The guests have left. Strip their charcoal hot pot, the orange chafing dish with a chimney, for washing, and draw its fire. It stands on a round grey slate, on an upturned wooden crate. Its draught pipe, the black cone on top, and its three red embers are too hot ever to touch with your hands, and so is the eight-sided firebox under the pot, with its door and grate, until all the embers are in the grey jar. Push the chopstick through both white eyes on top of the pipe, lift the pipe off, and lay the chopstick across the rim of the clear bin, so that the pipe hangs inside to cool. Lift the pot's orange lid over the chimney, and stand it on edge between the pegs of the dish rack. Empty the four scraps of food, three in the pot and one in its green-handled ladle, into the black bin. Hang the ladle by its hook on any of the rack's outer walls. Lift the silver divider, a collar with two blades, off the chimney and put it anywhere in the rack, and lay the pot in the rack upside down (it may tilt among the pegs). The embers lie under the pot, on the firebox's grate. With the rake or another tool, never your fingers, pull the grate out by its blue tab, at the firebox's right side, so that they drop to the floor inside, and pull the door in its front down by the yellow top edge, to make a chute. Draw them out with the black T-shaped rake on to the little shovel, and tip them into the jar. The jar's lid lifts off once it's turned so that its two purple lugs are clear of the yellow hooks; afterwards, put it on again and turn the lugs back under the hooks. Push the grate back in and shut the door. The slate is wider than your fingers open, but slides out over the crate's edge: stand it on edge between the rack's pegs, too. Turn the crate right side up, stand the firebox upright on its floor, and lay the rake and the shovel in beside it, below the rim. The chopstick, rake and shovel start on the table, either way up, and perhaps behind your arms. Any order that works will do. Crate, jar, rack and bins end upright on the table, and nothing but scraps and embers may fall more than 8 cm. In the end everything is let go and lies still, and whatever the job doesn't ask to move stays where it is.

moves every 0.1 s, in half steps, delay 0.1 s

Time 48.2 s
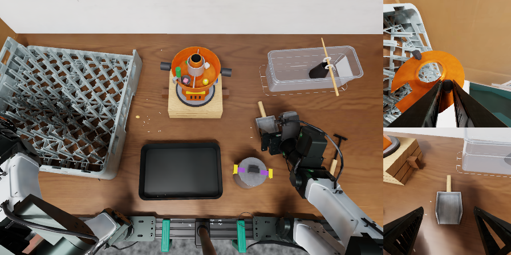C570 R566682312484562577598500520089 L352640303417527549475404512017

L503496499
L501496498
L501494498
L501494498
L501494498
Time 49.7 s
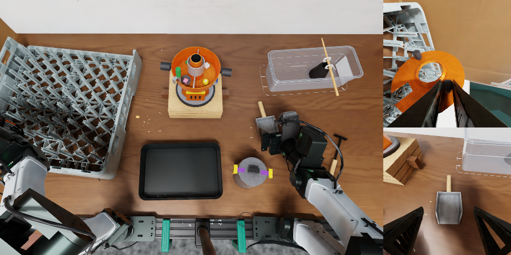C570 R566682312484562577598500520089 L353646303417523550479403510017

L496578500492498493490
L496566500494500494490
L497556501494500494490
L497552501494500494490
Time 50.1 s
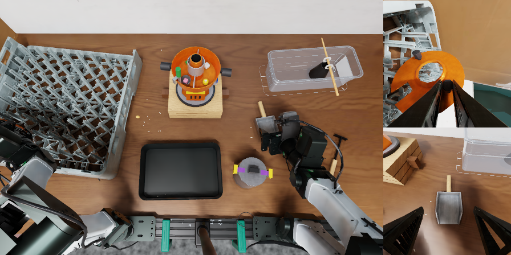C570 R566682312484562577598500520089 L353654303417524550478403510017

L497544501496500495490
L497542501496500495490
L497542501496500495490
L496544500494498494490
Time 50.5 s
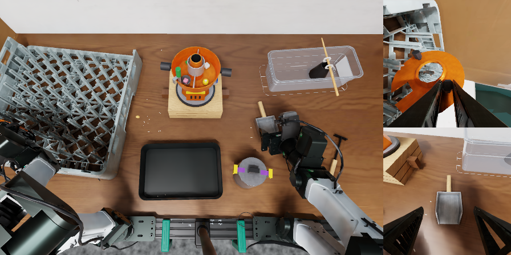C570 R566682312484562577598500520089 L353657303417524550478403510017

L496546500494500494490
L497540501496500495490
L499534502496500495490
L499530502496500495490
